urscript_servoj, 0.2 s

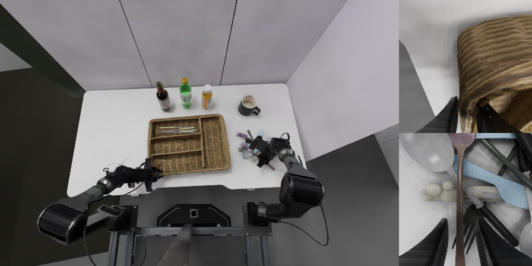R joints -12 97 -43 -3 41 -59, 249 -365 45, 0 1 -100, 74 -67 0, 26. L joints -21 81 -19 -68 28 -52, 175 140 68, 15 -52 -84, 99 7 13, 17. Camera 29 -39 1012, 35 -1 -94, -2 -100 1
servoj([-0.2048, 1.6976, -0.7497, -0.0498, 0.7115, -1.0243]) # right
rq_move(189) # right
servoj([-0.3747, 1.4069, -0.3395, -1.1809, 0.4909, -0.9001]) # left
rq_move(211) # left

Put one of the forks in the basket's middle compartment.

servoj([-0.2030, 1.7313, -0.7325, -0.0619, 0.6749, -1.0088]) # right
rq_move(187) # right
rq_move(236) # left
